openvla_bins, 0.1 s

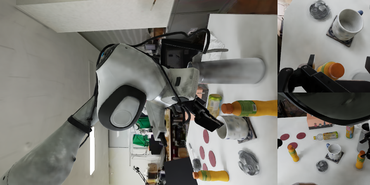R 217 65 405, 83 40 39, -11 -56 82, 84. Camera 386, -100 2 7

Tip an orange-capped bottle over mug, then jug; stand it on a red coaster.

132 123 124 133 127 134 254
